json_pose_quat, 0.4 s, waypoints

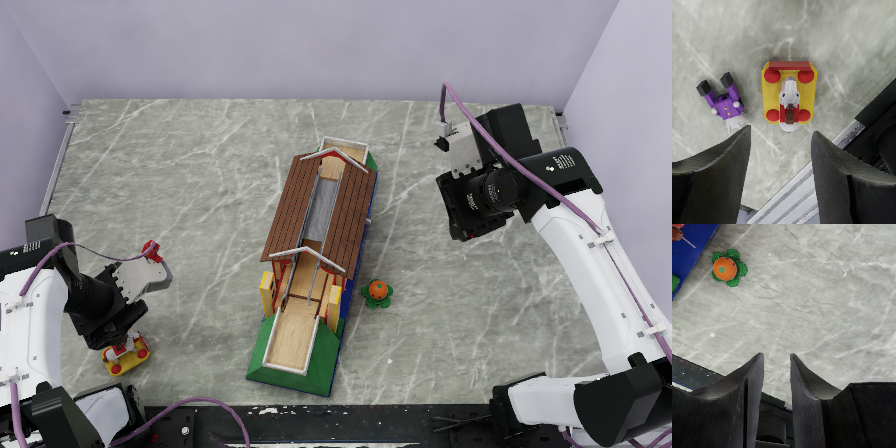R 253 -213 243, 41 22 -89, 43 -90 -2, 19. L 151 335 103, 16 -29 -94, -84 -54 2, 44. Camera -189 9 974, 52 -4 -85, -2 -100 3
{"right": {"position": [0.253, -0.213, 0.243], "rotation": [0.064, -0.947, -0.214, -0.231], "gripper": 0.019}, "left": {"position": [0.151, 0.335, 0.103], "rotation": [0.089, 0.868, -0.469, 0.140], "gripper": 0.044}}

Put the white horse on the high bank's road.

{"right": {"position": [0.253, -0.213, 0.242], "rotation": [0.063, -0.947, -0.213, -0.231], "gripper": 0.020}, "left": {"position": [0.137, 0.344, 0.088], "rotation": [0.076, 0.871, -0.470, 0.117], "gripper": 0.045}}
